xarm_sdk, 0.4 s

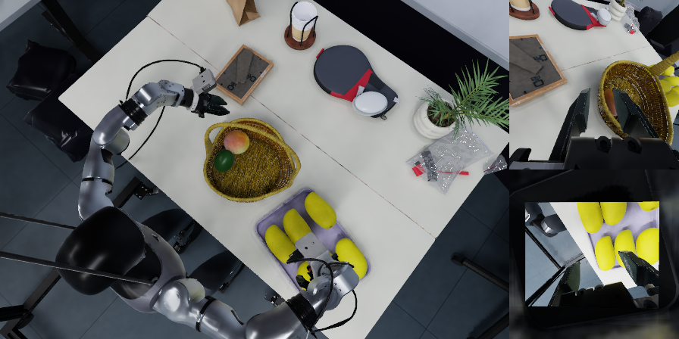R 237 -312 158, -9 22 -97, 96 -26 -14, 66. L 426 138 133, 56 -62 -55, -50 -78 38, 32. Camera 146 -216 1075, 20 18 -96, 65 -76 0
right.set_servo_cartesian([237.2, -312.4, 158.5, -171.6, -10.8, 73.3])
right.set_gripper_position(685)
left.set_servo_cartesian([426.2, 138.1, 133.3, 145.6, -47.9, -5.5])
left.set_gripper_position(337)

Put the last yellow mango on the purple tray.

right.set_gripper_position(681)
left.set_servo_cartesian([427.0, 137.2, 138.5, 143.9, -48.5, -4.3])
left.set_gripper_position(356)
